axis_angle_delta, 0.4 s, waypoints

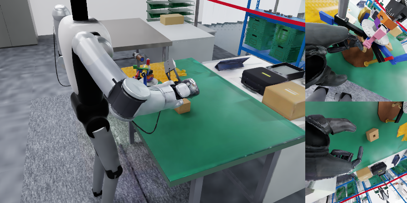R 400 -316 243, 12 71 -69, 99 -1 16, 46, tips 78 127 73, 41 140 146, 26 100 68, 2 107 72, -20 113 68. L 285 54 70, 9 -87 -49, -93 10 -35, 87, tips 65 -101 112, 1 -162 154, -8 -97 68, -29 -99 69, -49 -97 67. Camera -161 -1176 768, 38 77 -51, 90 -44 0

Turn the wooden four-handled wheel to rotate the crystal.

right position: -0.1 -0.5 0.2; rotation: -0.43 -0.90 -0.02 1.1; gripper: 5.0; thumb: 0.0 0.0 0.0; index: 0.0 -0.1 0.0; middle: 0.0 0.0 0.0; ring: 0.0 0.0 0.0
left position: -0.1 -0.5 0.1; rotation: -0.58 0.29 -0.76 1.5; gripper: 9.2; thumb: 0.0 0.0 0.0; index: 0.0 0.0 0.0; little: 0.0 0.0 0.0
